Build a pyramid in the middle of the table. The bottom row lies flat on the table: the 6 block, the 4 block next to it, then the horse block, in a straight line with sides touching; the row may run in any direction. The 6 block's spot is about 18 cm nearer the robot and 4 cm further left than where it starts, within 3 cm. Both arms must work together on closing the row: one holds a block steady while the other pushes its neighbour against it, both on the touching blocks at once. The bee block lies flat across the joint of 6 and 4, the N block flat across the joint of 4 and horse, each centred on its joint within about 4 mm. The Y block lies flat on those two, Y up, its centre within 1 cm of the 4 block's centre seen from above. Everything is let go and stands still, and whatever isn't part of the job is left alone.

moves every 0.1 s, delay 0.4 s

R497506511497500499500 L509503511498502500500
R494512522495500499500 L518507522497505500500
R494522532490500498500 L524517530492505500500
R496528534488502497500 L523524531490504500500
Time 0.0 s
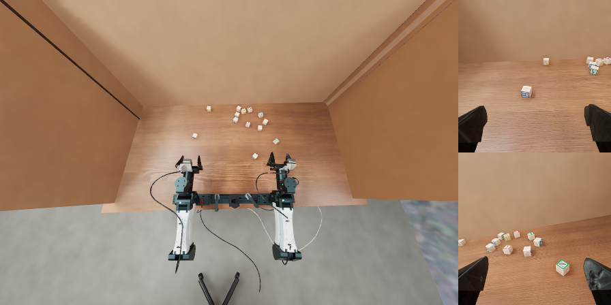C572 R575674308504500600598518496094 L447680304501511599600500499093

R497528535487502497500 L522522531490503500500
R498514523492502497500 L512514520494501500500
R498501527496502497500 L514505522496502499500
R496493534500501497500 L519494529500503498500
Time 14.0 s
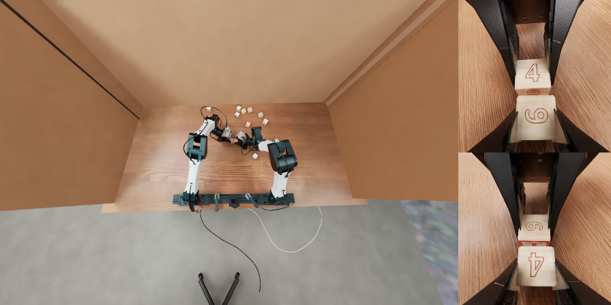C572 R513722347421557524531502595031 L506722348578556472465502406028

R498500501
R498500501
R498500501
R498500501
R498500501
R498500501
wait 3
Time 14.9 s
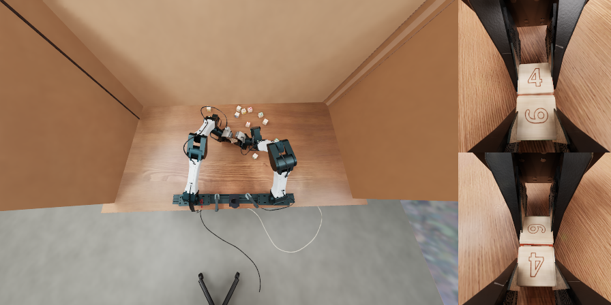C572 R512723347421557524531503595031 L506722349578556472465502406028

hold
hold
R499500500500500500531 L501500499499500500534
R499500500500500500531 L501500499500500500534
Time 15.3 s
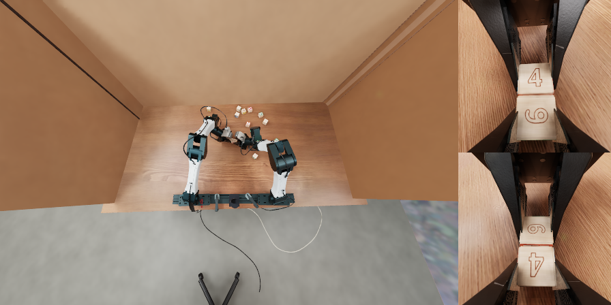C572 R512723347421557525532503595031 L506722349578557473465502406028

R501500499500500500520 L501500499500500500520
R505501501
R505501501
R504501500
R503486501503500501500
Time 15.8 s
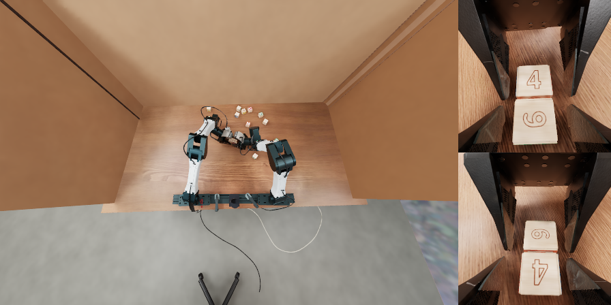C572 R510723347421557524530502595061 L506722348578556472465502406061

R503471503507500502500
R504457505510501503500
R504458505510501503500
R516467493507504501500
R528480480503506499500
R535484474501508498500
R535484474502509497500 L501498500499499499500
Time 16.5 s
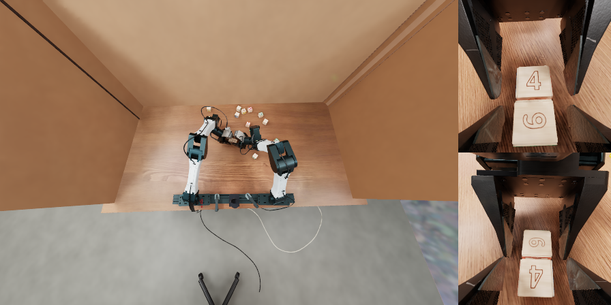C572 R510715349420553528531496595061 L506722348578556472465502406061

R535488472501510497500 L503498500
R535492471500510496500 L504497499499499498500
R535494471499510496500 L507496498498499497500
R535494470499510496500 L510495497497500495500
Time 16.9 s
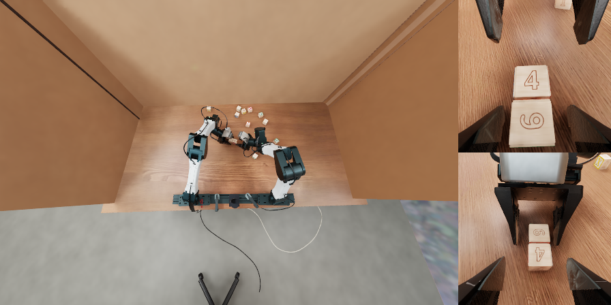C572 R520710341424555535538495592061 L506723348578556472465501406061

R534495469499510496500 L512494497497500495500
R535496469499510496500 L513495497498500495500
R535497468499509496500 L512497497497500495500
R533498469500509496500 L511498496497499495500
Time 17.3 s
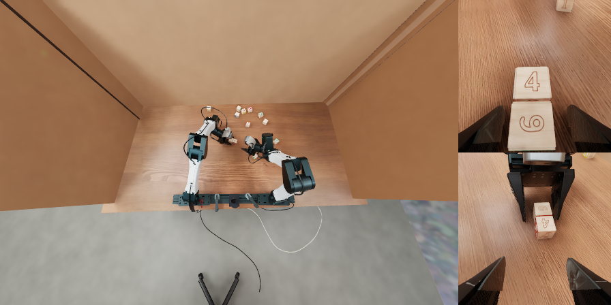C572 R530709333429557541546495589061 L507723347579554472467500406061

R530499472500507496500 L509500497497499496500
R527502475498506497500 L508500495496500497500
R523503479498505497500 L507498497497500498500
R517503482499503498500 L506500498
